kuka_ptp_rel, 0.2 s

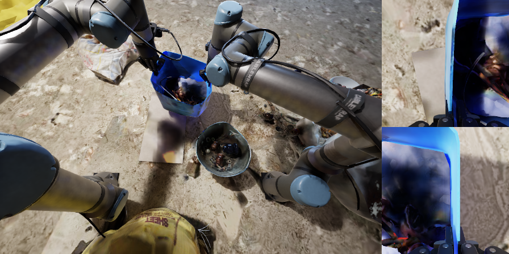R joints -43 -108 -85 -77 92 48, 510 -107 226, -1 2 -100, -1 -100 -2, 7. L joints -106 -107 -79 -86 90 -3, 542 172 270, -1 -2 -100, -23 -97 2, 7. Camera 72 -2 761, 34 0 -94, 0 -100 0

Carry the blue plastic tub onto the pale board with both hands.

R: PTP_REL {A1 0.60, A2 -1.09, A3 1.30, A4 -0.29, A5 -0.02, A6 -0.29}
R: GRIP(0.2)
L: PTP_REL {A1 1.14, A2 1.06, A3 -1.62, A4 0.46, A5 -0.28, A6 0.61}
L: GRIP(0.0)
